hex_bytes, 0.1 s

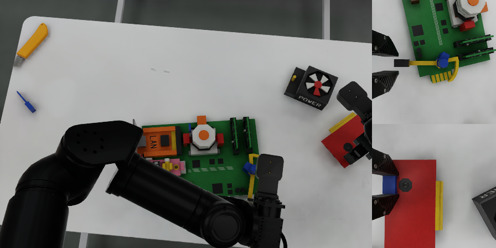R 427 1112 281, 2 100 0, 81 -2 59, 30. L 152 1056 136, 4 97 25, 99 0 -16, 24. Camera 1158, 0 95 31, 100 0 0

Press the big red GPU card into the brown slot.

7F680174B800800800D2B800800800800800800C46
